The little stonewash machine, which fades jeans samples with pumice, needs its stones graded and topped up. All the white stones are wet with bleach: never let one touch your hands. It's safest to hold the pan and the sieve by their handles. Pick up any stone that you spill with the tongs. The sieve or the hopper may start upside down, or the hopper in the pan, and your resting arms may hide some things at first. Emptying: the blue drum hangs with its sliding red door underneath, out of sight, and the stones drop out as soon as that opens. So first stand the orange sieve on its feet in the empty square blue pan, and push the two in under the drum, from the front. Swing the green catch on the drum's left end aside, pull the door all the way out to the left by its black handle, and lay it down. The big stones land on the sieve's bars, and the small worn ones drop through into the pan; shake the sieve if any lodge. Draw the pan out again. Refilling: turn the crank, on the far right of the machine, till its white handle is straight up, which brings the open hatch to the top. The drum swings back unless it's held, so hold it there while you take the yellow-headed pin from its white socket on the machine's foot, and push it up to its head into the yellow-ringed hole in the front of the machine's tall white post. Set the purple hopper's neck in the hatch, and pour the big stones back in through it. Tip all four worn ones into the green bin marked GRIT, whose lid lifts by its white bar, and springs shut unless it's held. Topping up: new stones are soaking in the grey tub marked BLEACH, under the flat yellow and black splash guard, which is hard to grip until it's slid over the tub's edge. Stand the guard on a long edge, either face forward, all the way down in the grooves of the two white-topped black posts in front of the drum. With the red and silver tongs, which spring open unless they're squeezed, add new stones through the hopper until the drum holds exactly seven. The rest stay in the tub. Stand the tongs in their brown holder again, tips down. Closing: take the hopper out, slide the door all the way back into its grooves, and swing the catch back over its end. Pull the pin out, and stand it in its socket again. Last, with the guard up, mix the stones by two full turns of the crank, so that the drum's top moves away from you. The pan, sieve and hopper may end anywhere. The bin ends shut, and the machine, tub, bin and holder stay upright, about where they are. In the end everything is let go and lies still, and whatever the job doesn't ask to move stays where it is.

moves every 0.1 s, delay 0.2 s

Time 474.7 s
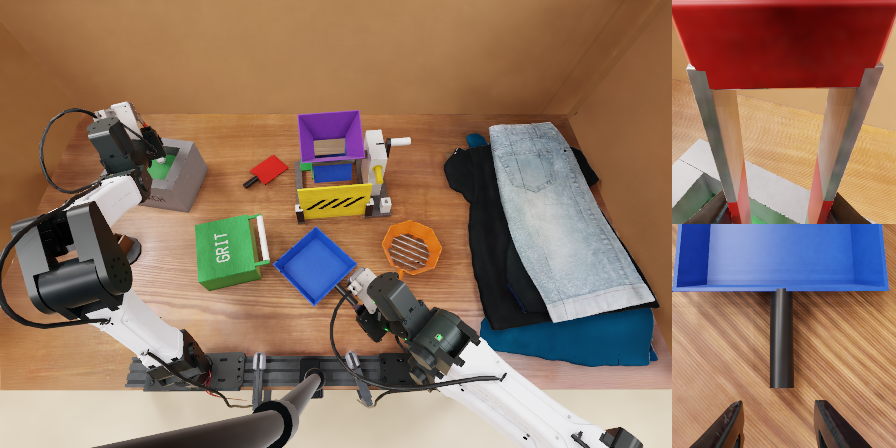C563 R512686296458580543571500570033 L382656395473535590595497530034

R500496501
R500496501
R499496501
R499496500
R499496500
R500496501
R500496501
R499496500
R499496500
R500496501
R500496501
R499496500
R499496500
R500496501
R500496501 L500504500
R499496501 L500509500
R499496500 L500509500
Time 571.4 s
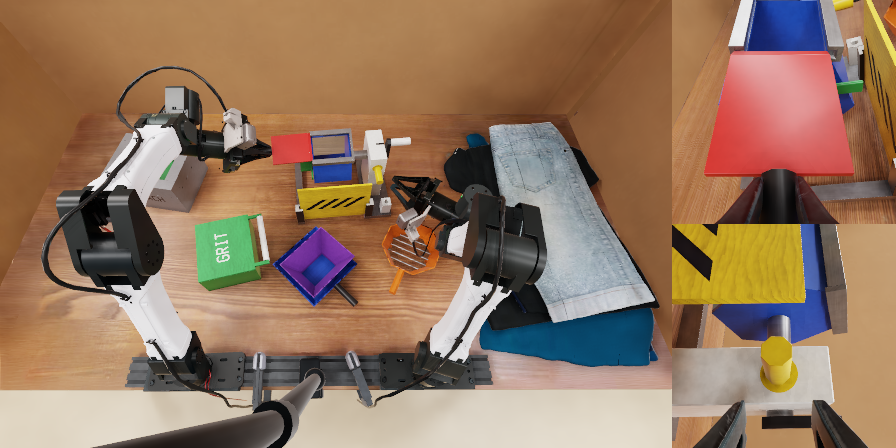C563 R534667364417499556501400500031 L462653376586545523510528405016

L503501499
L503501499
L503501499
L503501499
L503501499
L503501499
L503501499
L503501499
L503501499
L503501499
L508501499
L514501500
L519501500
L524501499
L529501499500503499490
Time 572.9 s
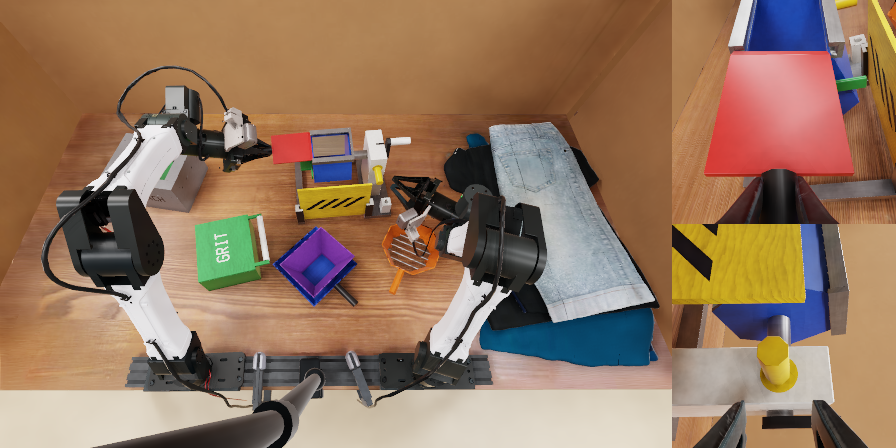C563 R534667364417499556501400500031 L462653376586546524512527405016

L534501499500504500490
L537501498500505500490
L539502496500506500490
L543502495501507499490
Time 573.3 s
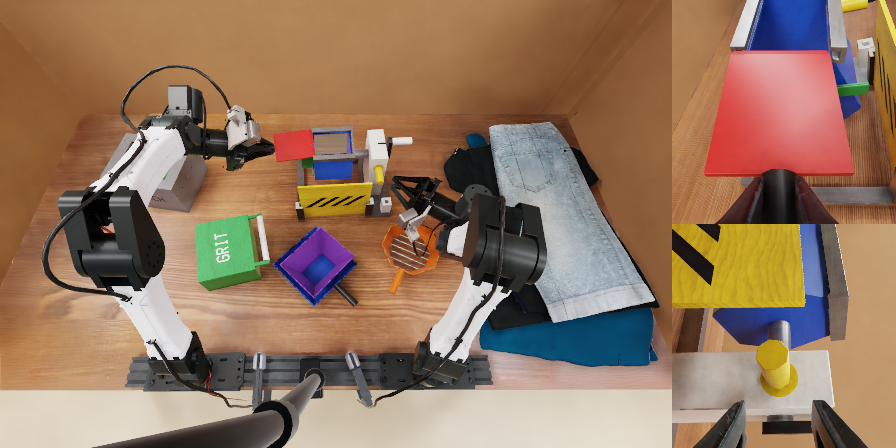C563 R534667364417499556501400500031 L464653378584546527515527405016

L546502493501508499490
L548502491500509498490
L549503488499510497490
L550503487499511496490
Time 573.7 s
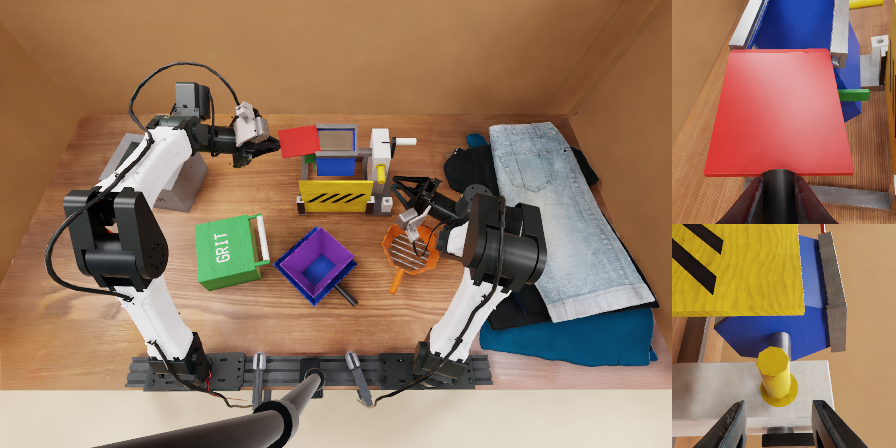C563 R534667364417499556501400500031 L467653381582548530518529406015

L551503486499512496490
L550503484499513495490
L547503482499514495490
L548503481499515494490
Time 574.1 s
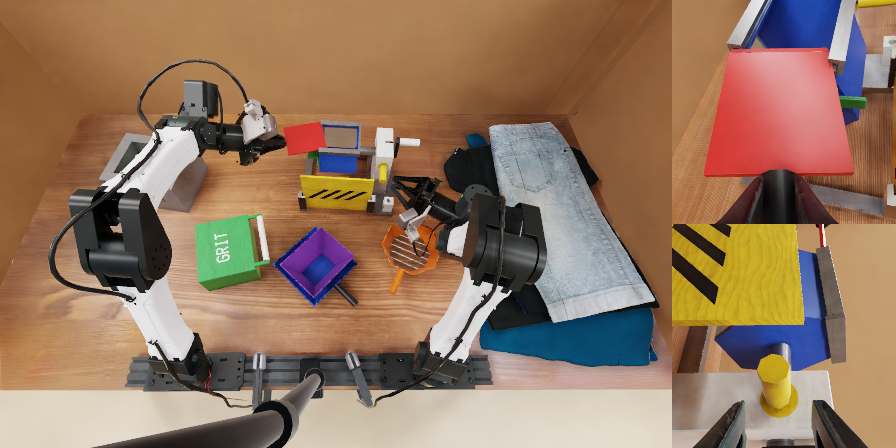C563 R534667364417499556501400500031 L470652382581549533520529406015

L549503481500516494490
L552504481500516494490
L552503481500516494490
L550504481499516494490
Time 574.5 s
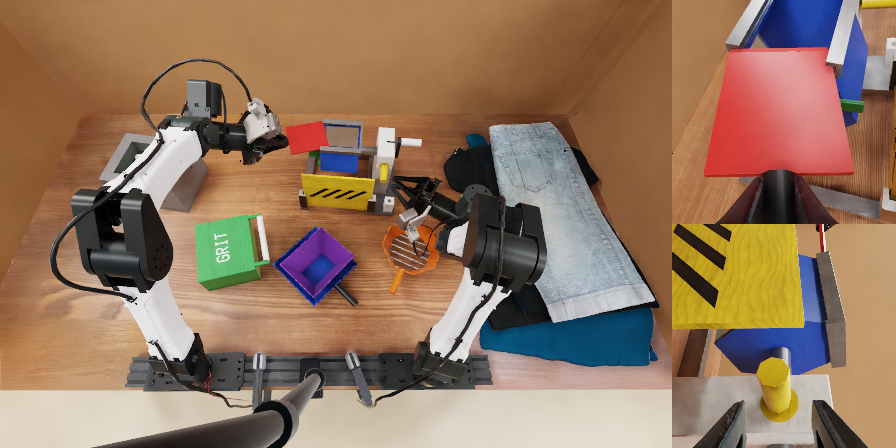C563 R534667364417499556501400500031 L471652383580550533521529407015

L547503480499516494490
L546503480499516494490
L545503480499516493490
L545503480499516493490
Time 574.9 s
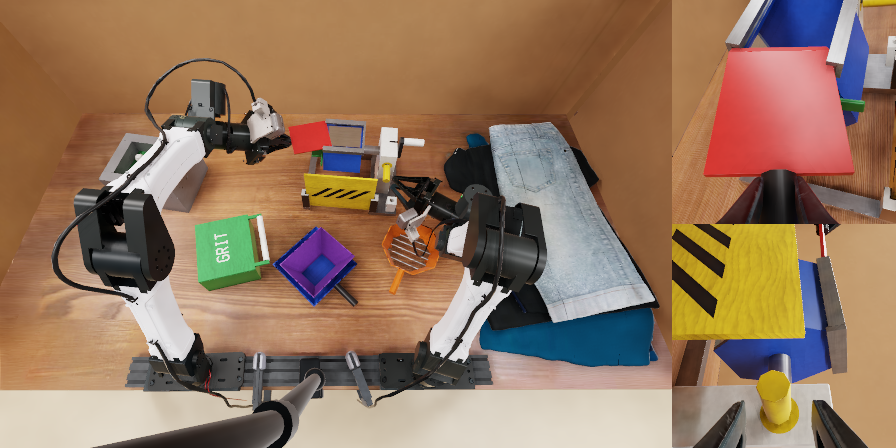C563 R534667364417499556501400500031 L472653383580550533521529407015

L545503480499516494490
L545503480499516494490
L545503480499516493490
L545503480499516493490
L545503480499516493490
L545503480499516493490
L545503480499516493490
L545503480499516493490
L545503480499516493490
L546504475499519493490
L546505471499521493490
L547505469499523493490
L547505466499524492490
L548504465499525491490
L548505462499527491490
L549505460498528490490
L549504461498527489490
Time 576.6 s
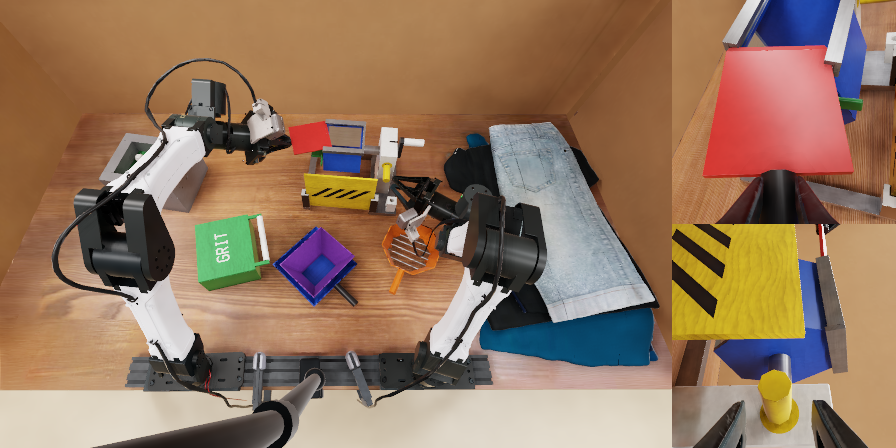C563 R534667364417499556501400500031 L472653382580551532519530406016

L548504462499526489490
L549504462499526489490
L549504462498526489490
L549504462498526489490
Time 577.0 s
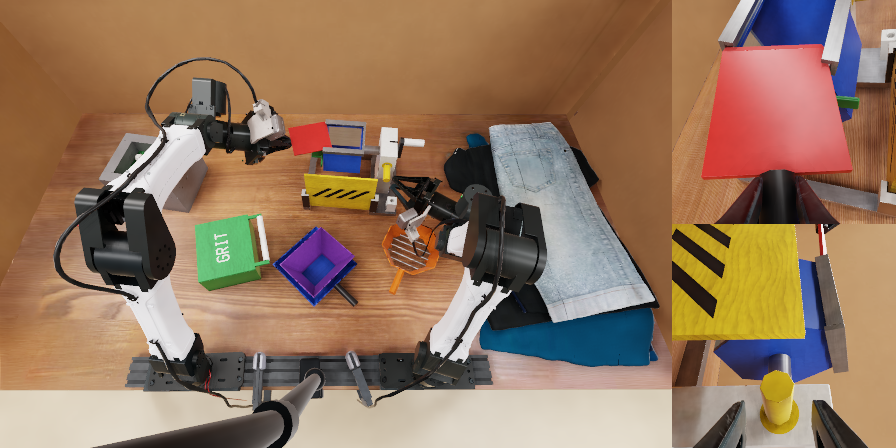C563 R534667364417499556501400500031 L472653382580552531517530406016

L548504462499526489490
L548504462499526489490
L548504462499526489490
L548504462499526489490
L548504462499526489490
L548504462499526489490
L549504462498526488490
L548504462498526488490
L548504462498526488490
L549505458498529488490
L550505454498532487490
L551505451498535486490
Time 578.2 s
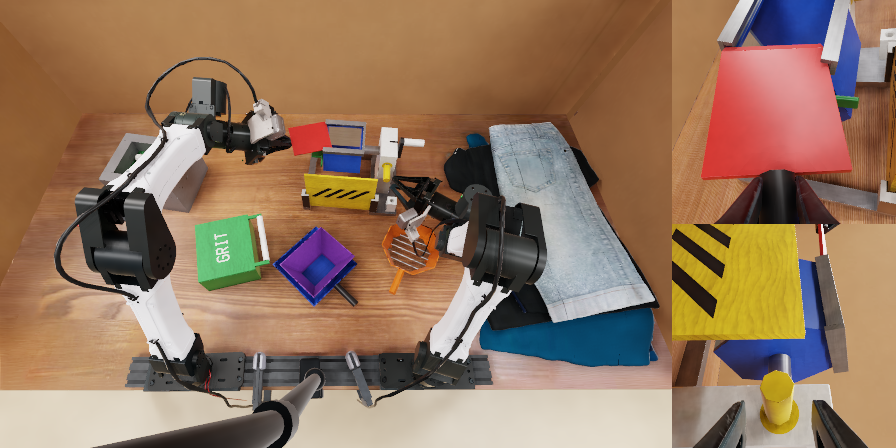C563 R534667364417499556501400500031 L472653382580552531517530406016

L551506449499536485490
L551505449499536484483
L551504451500531485482
L550503452500527486481
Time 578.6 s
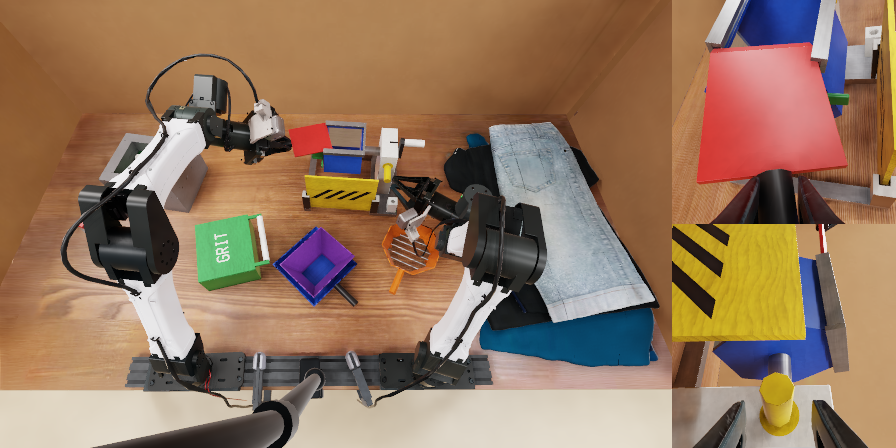C563 R534667364417499556501400500031 L473653379581554522508528404019

L548504457498525485490
L543502462497524486490
L537502465496520488483
L531502471497516489484
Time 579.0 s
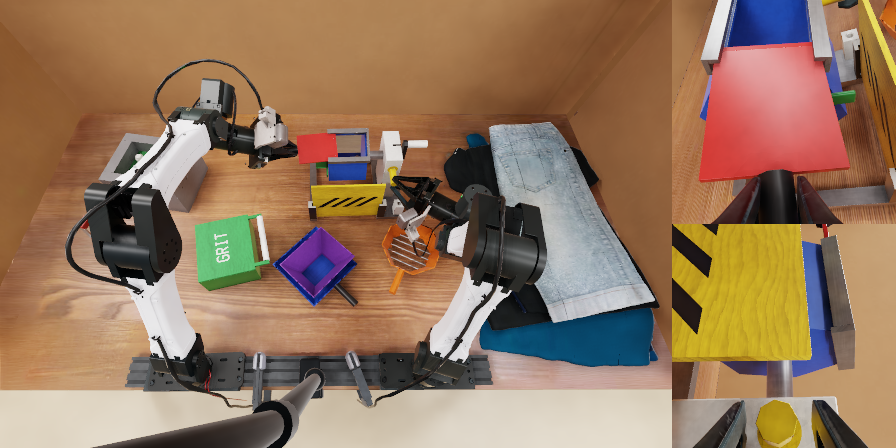C563 R534667364417499556501400500031 L478654375585551515499530404017

L528502475498514490485
L528502474497514490485
L528502474497515490490
L528502475497514490490
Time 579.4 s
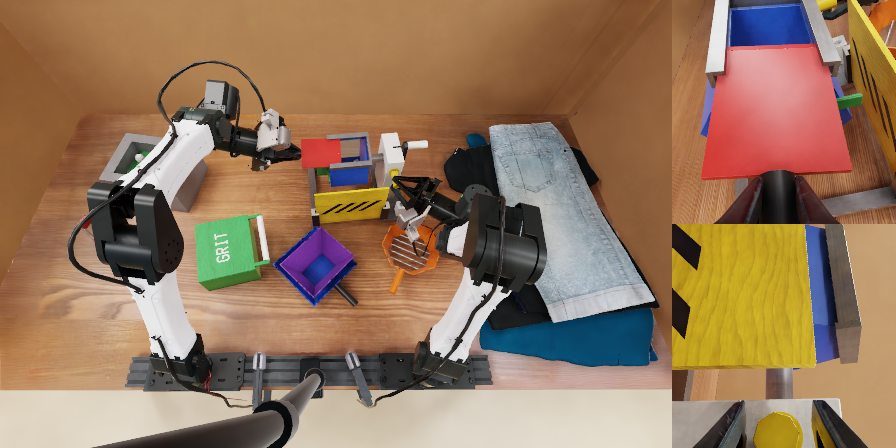C563 R534667364417499556501400500031 L479654374586550513498529404016

L528502475498514490490
L528502475497515490490
L527502474497515490490
L528502475498514490490
L528502475498514490490
L528502474497515490490
L527502479498512490490
L526502483498510490490
L526503484497508491490
L525503487498507492490
L525504489498507493490
L524503488498506494490
L524503487498504496490
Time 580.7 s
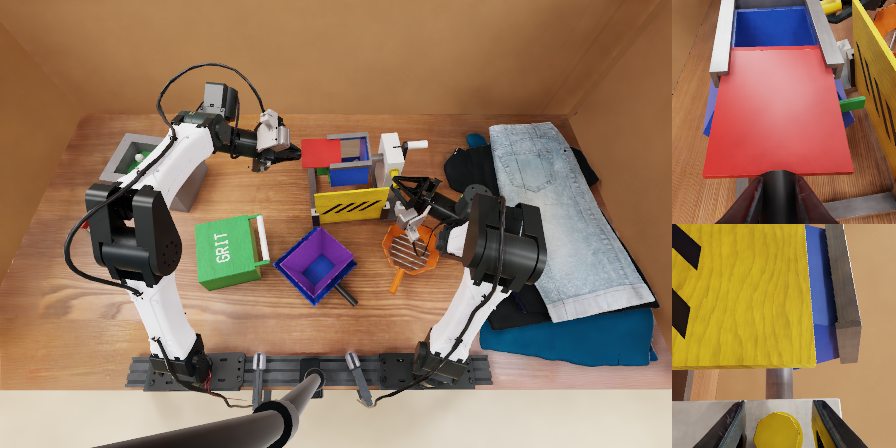C563 R534667364417499556501400500031 L479654374586548515501528404016

L525503487498507495490
L524504489498510495490
L523503489498509495490
L523503489499508495490
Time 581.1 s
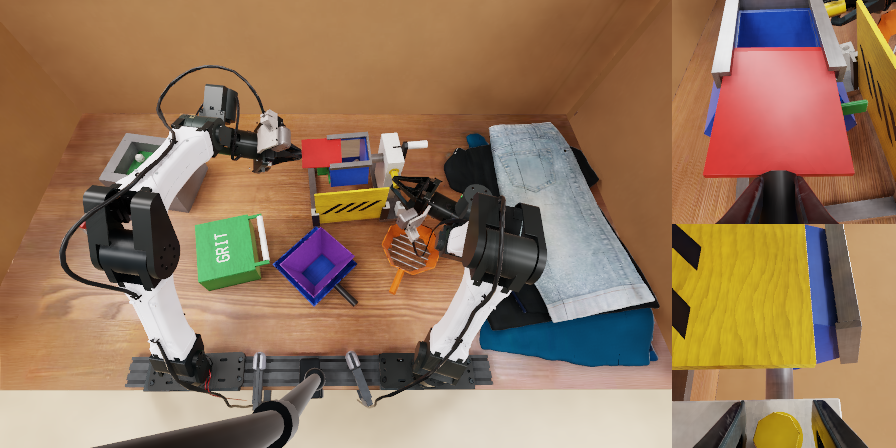C563 R534667364417499556501400500031 L479654374586547517503528404015

L523503488498508495490
L522504488498508495490
L522503488498508495490
L522504488498508495490
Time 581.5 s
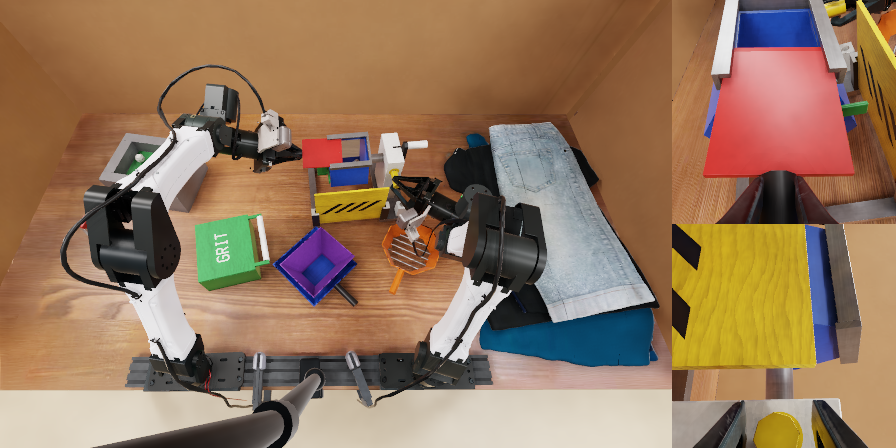C563 R534667364417499556501400500031 L479654374586548517503528404015

L522504488498508495490
L522504488498508495490
L522503488498508495490
L522503488498508495490
L522504488498508495490
L522504488498508495490
L522504492498506497490
L522505495498504498490
L522506498498502500490
L522507500498501501490
L521506498499500502490
L519506497500498503490
L516507498500501502490
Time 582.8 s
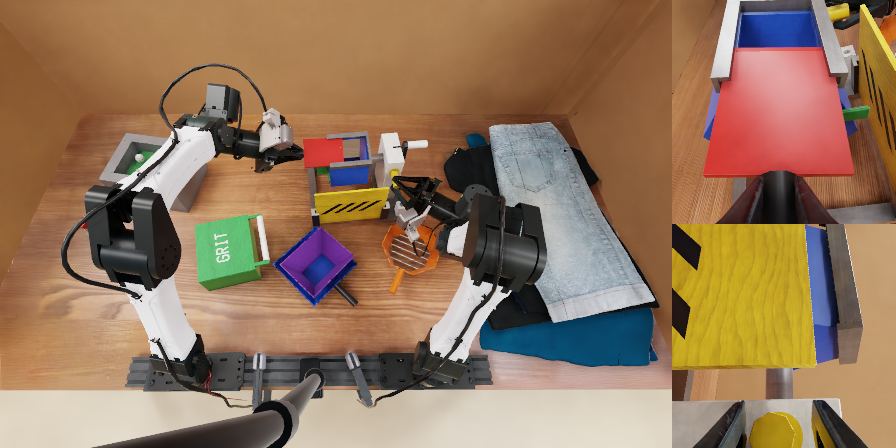C563 R534667364417499556501400500031 L481653374586548517505525403015

L511508499499503500490
L508507499499503499490
L507507499498502500490
L507507498
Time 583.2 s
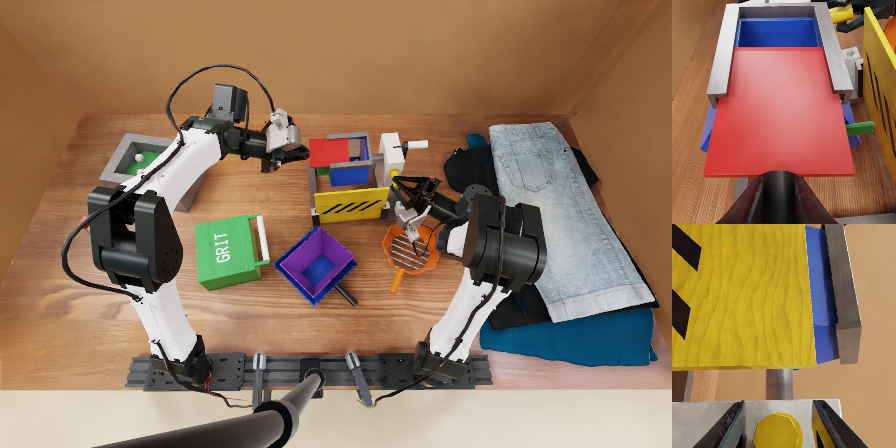C563 R534667364417499556501400500031 L484653374585549519506527404015

L507507499
L507507499
L507507499
L507507499
L507507499
L507507499
L507507499
L507507499
L507507499
L507508502498500501490
L507508505498499502490
L507509508498498502490
L507510511498497503490
L505510511498497503490
L502510510498496503490
L500510508499494504490
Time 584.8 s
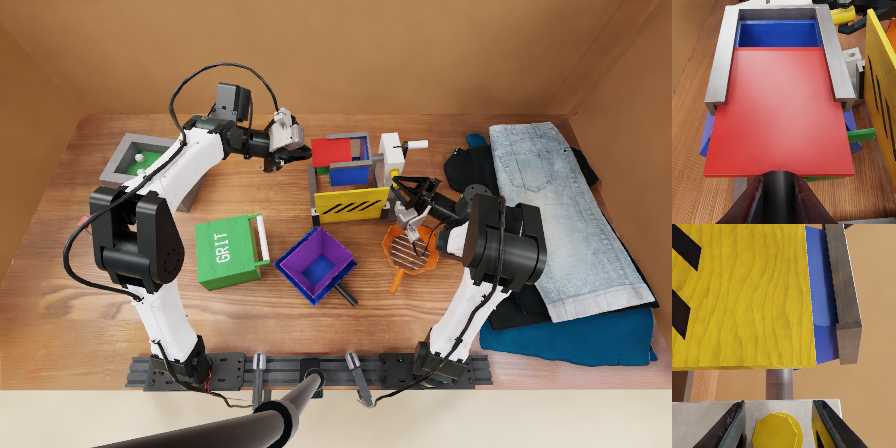C563 R534667364417499556501400500031 L486653374584550519506526404015

L498510509499497502490
L495511510499499501490
L493511509499498501490
L493510509499497502490
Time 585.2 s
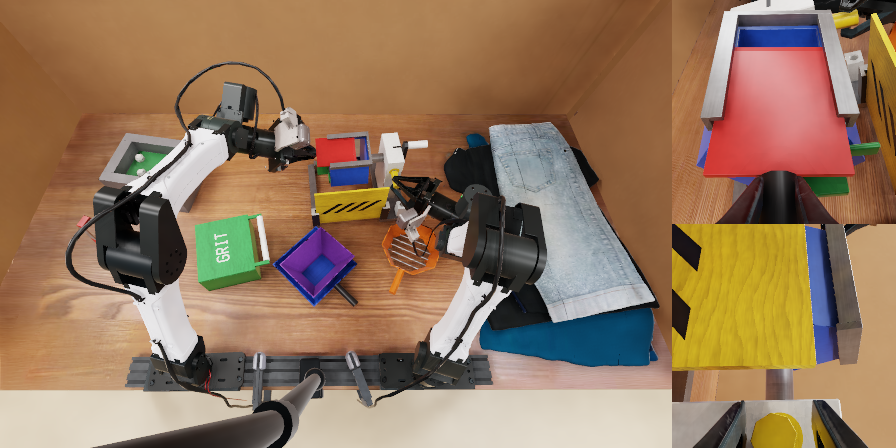C563 R534667364417499556501400500031 L487653374584551520507526404015

L493511509498497502490
L493510509498497502490
L493510509499497502490
L493510509499497502490
L493511509499497502490
L493511509499497502490
L493511509499497502490
L493511509499497502490
L493510509499497502490
L493510509499497502490
L493510508499497502490
L493510508499497502490
L493510508499497502490
L493510508499497502490
L493510508499497502490
L493510508499497502490
L494510508499497502490
L493510508499497502490
L495508506499497502490
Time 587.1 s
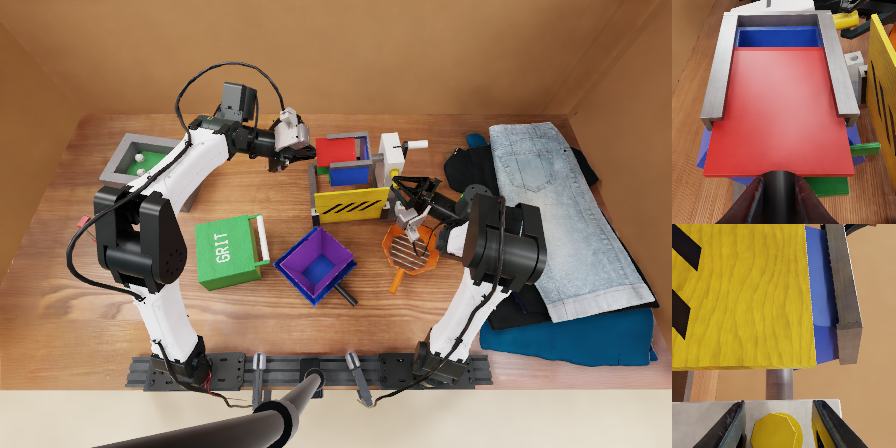C563 R534667364417499556501400500031 L487653374584551519507526404016

L497506505500497502490
L499504503500497501490
L500503502500497501490
L501502501500497501490
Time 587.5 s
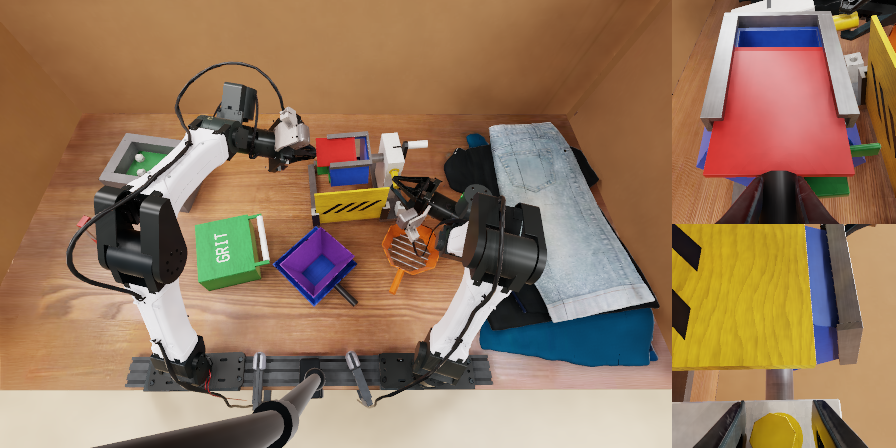C563 R534667364417499556501400500031 L488653374584550519507526404016

L501500500500497501490
L501499499500497501490
L500499498500497501490
L502499499500497501490
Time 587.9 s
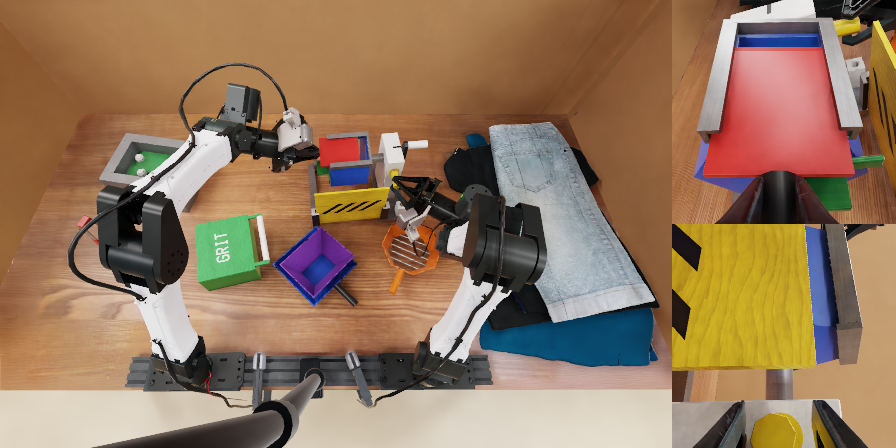C563 R534667364417499556501400500031 L490653374585549520507526404016

L505499499
L505499499
L507499499
L507499500
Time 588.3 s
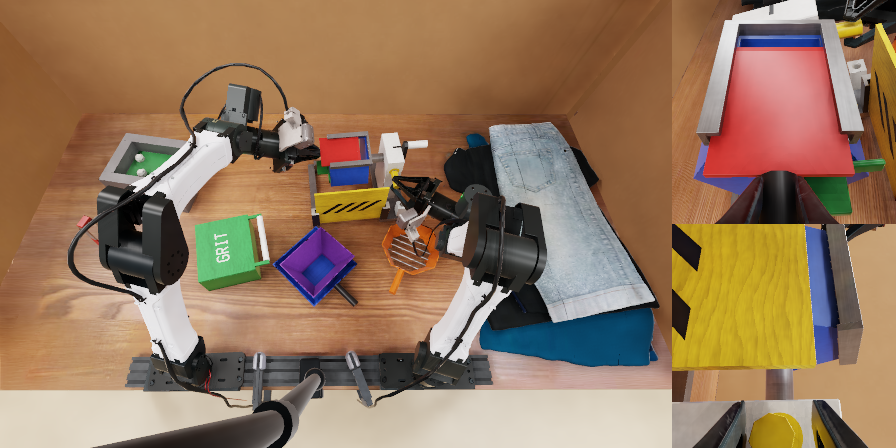C563 R534667364417499556501400500031 L491653375585549520508526404016

L503499500
L503499501
L505499501
L504499501
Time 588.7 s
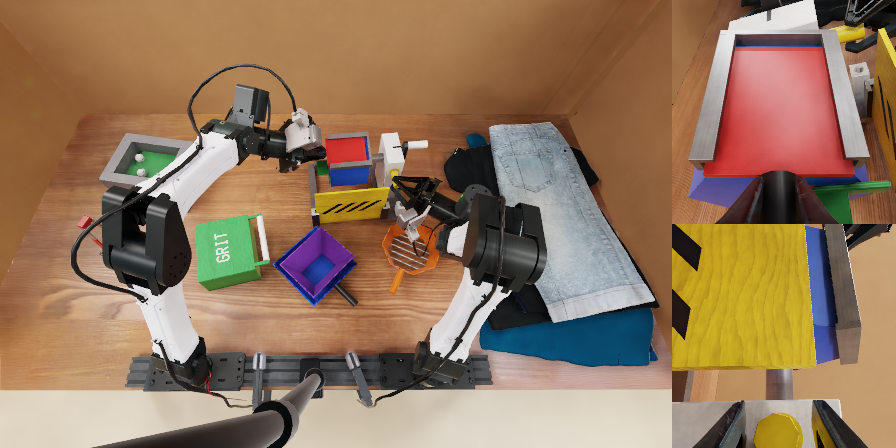C563 R534667364417499556501400500031 L494653374584550521508527404016

L502499501
hold
hold
hold
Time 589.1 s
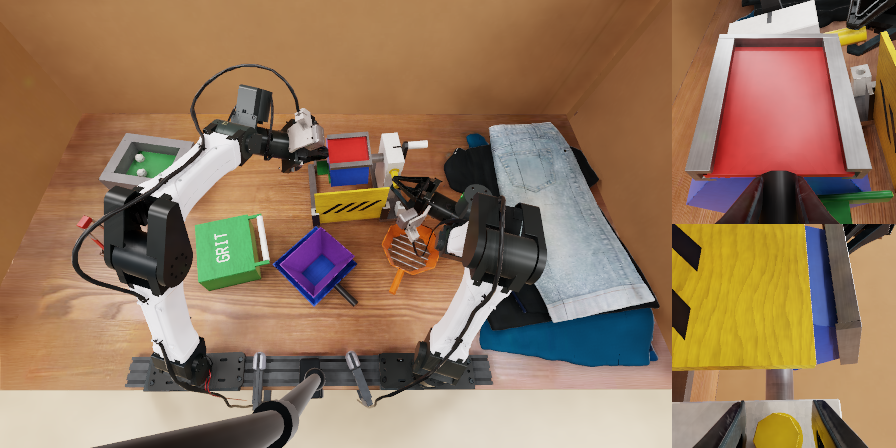C563 R534667364417499556501400500031 L495653374584550522508527404016

hold
hold
hold
hold
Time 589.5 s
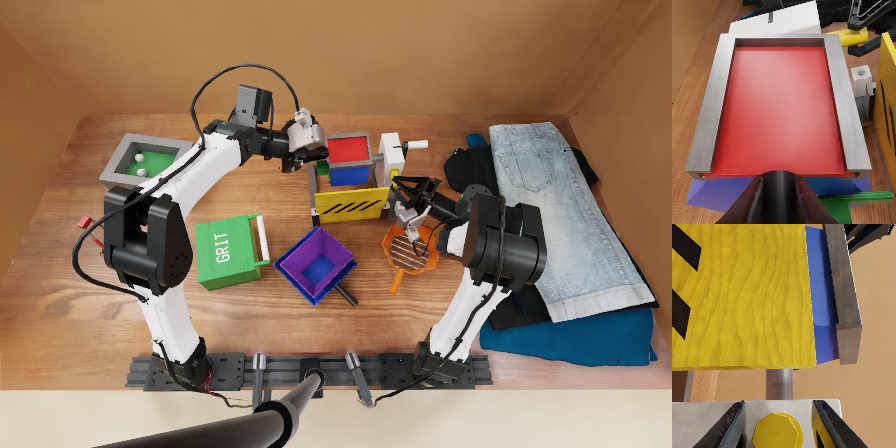C563 R534667364417499556501400500031 L495653375584550522509526404016

R509500494 L500499501500500500515
R518500489 L500499500500500500515
R521501485 L491488497502500500512
R521500484 L480473493504500499500
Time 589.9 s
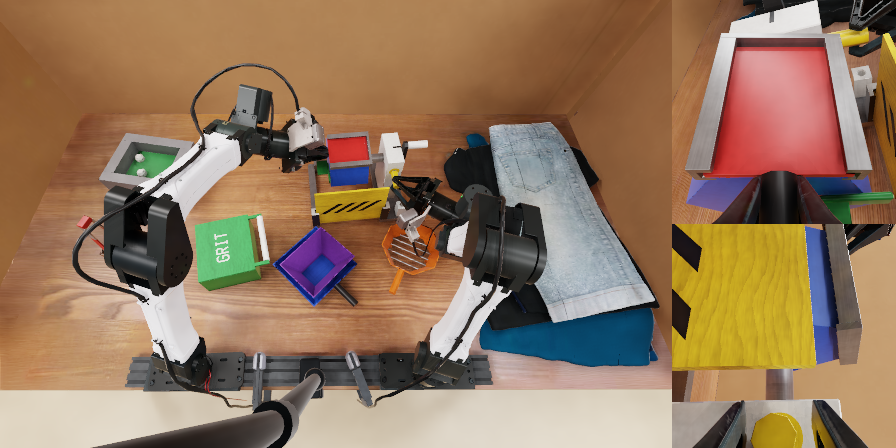C563 R535667363417500556501400501031 L495654375584551521509525404029

R517499485 L474461491506501498500
R517501494 L465456490515502497500
R518504503 L461453489522504496500
R517507514501499499500 L467467487527506497500
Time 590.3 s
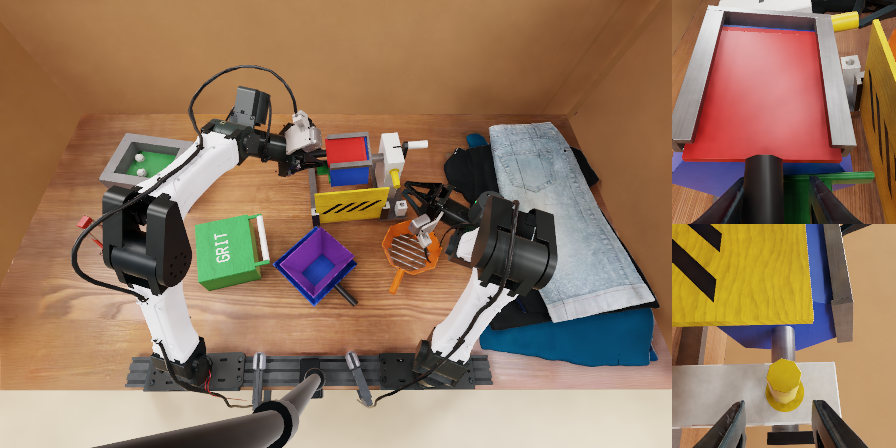C563 R542668360418499557501400501031 L490653373582553521510522403029

R517511521 L477485488528507499500
R516511524501501499500 L483499487526508500500
R516512524 L484503487525508501500
R515511524500502500494 L482500488527507501500
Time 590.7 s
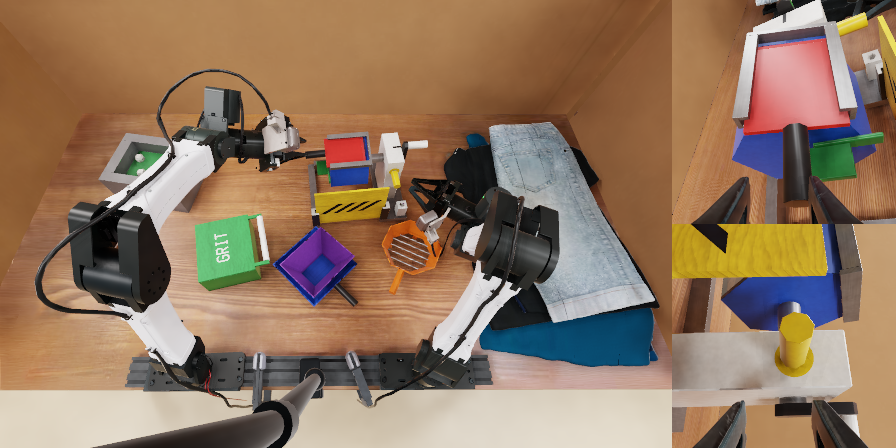C563 R547671367418500557501400501031 L482650373585543531507549413029

R514511525500503500494 L482497489528507501500
R506510523500503500487 L483497488528507501500
R499508520499503500490 L483498488527507501500
R493505516499503500488 L483500487527507501500
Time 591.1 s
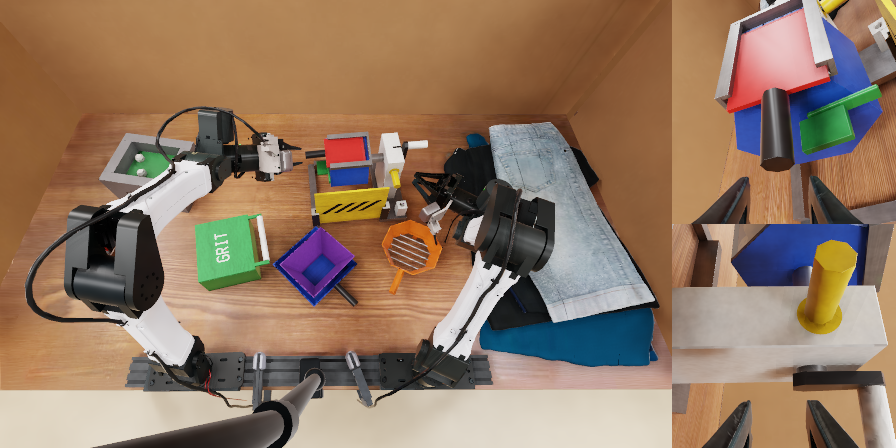C563 R550674373418499557501400500021 L479654373586535536503568427029

R488503513500502500492 L483500487527507501500
R486503511501502500488 L484501487526507501500
R487503511500502500491 L484503487526507502500
R493502509 L484508488525506502500
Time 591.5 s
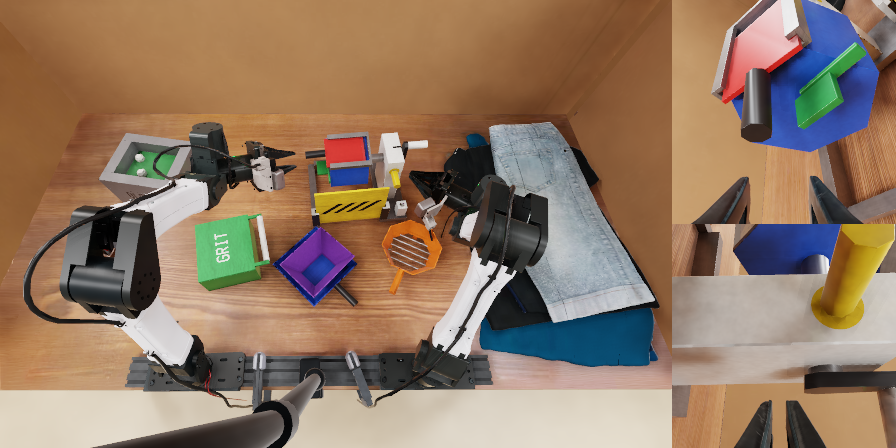C563 R546675376418500557501400500000 L475656372588524540500586449029

R498502507 L484514488523506502500
R502501506 L484520489521506502500
R502501505 L484521489520506502500
R502501505 L486519489520506502500
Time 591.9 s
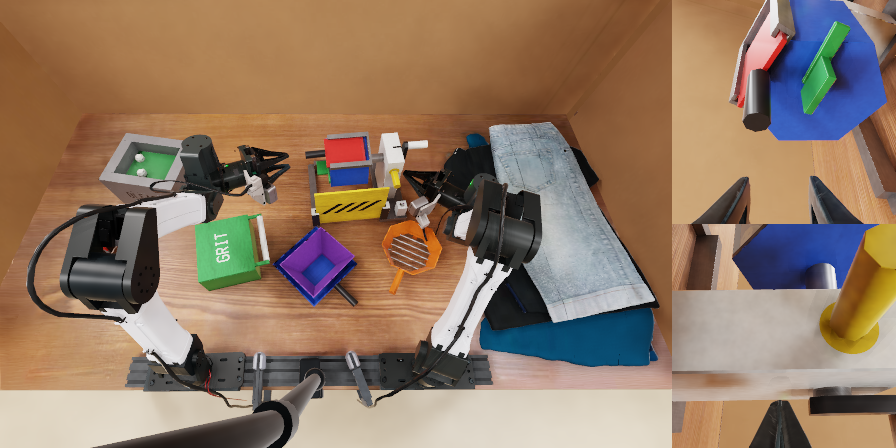C563 R544675377418500558501400501000 L471658371590512541498597477029

R502501505 L487519489520506502500
R501501505 L496515492514505502500
R502501505 L501513495508503502500
R501501505 L505506497505502502500
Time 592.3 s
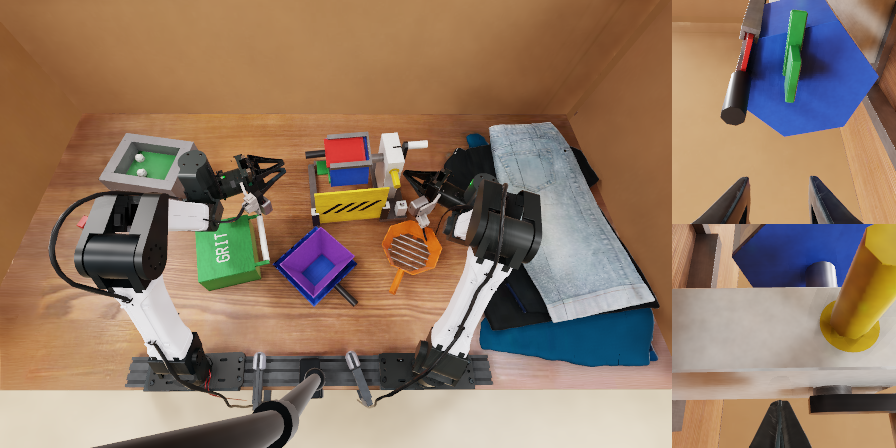C563 R544675377418500558501400501000 L469662371592503538497600500029

R501501505 L505502499505501501500
R501501505 L507500500505501501500
R501501505 L506499503505500501500
R501501505 L505497505506500501500
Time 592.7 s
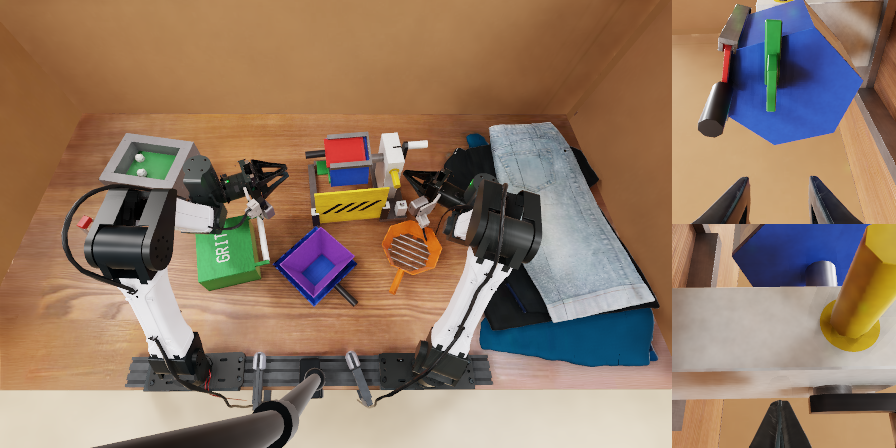C563 R544675377419500558501400501000 L471665370593502536496600502029

R501502504 L504495506507499501500
R501502502 L501495505506499501500
R501502501 L499495504504498501500
L497494504504498501500
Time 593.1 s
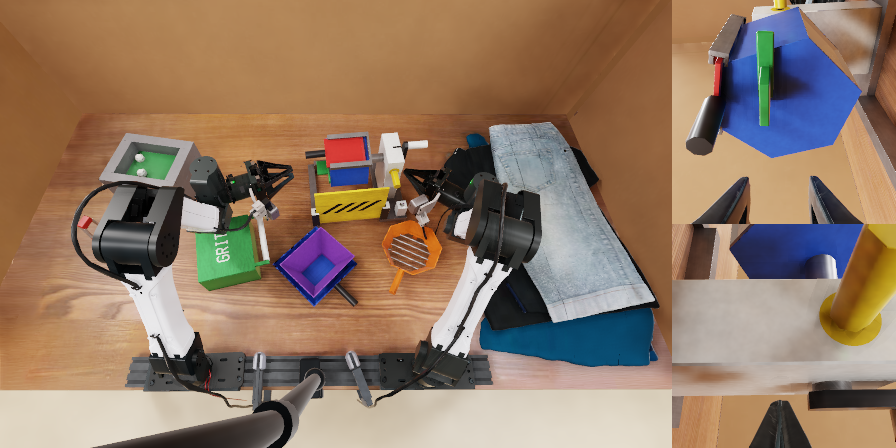C563 R544675378419500559501400500000 L474666370594502534496600504029

L497494503504498501500
L497494503504498501500
L497494503504498501500
L497494503504499501500
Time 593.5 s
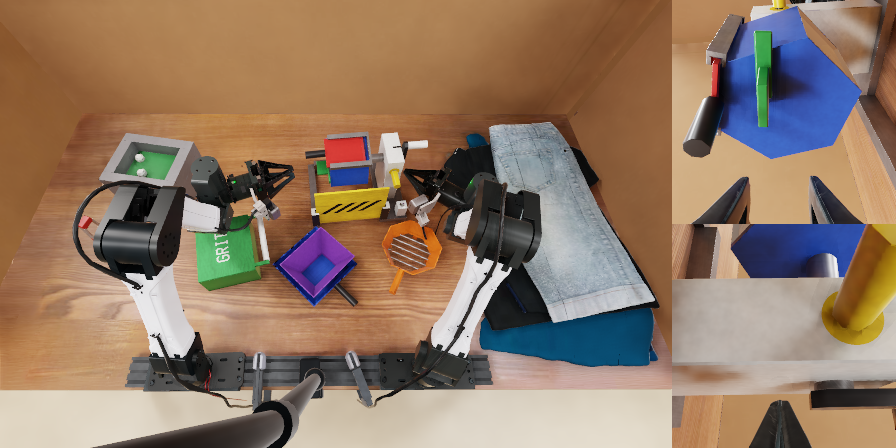C563 R544675378419500559501400501000 L474666371594502535496600505029

L497494503504499501500
L497494502504499500500
L496495502503498500500
L496496502502498500500
L496496502
L497496502
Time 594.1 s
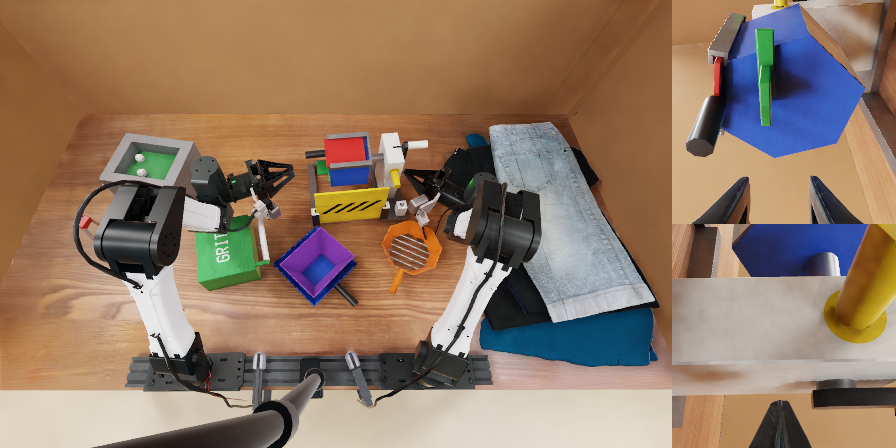C563 R544675378419500559501400501000 L474665371594501535496600507029

L497496502
L497496502
L496496502
L497496502
L497496501
L497496501
L497496501
L497496501
L497496501
L497496501
L497496501
L498497500
R496500501 L499497500
R492500502 L499497500
R487500501 L499497500
R484500500500498500500 L499497499
R483500498500496500500 L499497499
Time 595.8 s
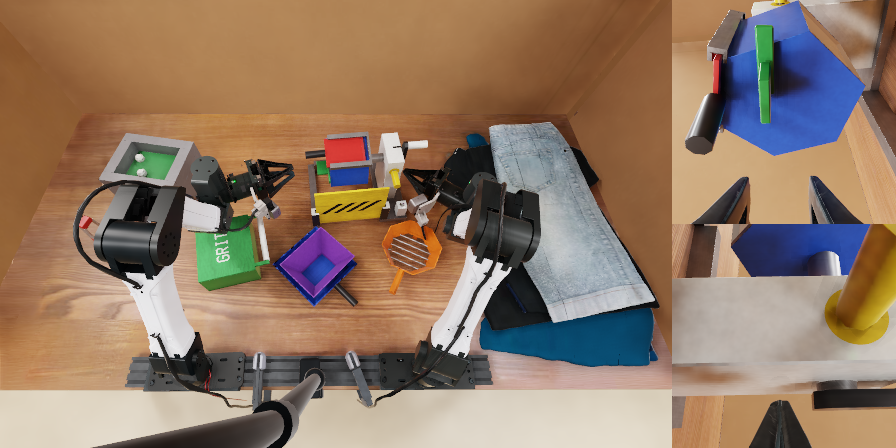C563 R543675379419500559501400501000 L474665371593501536496600507029

R484500496500496500500 L499497499
R481500495501495500500 L499497499
R475500494501493500500 L499497499
R471501493500492500500 L499497499
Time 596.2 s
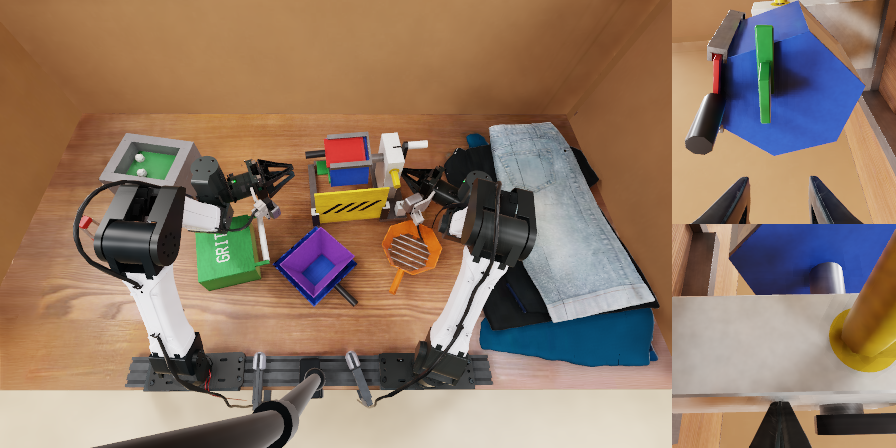C563 R541675379419500559501400501000 L474665371593501536496600507029

R466501492500490500500 L499497499
R462501491500489499500 L499497499
R458501490500488499500 L499497499
R455500489501487499500 L499497499
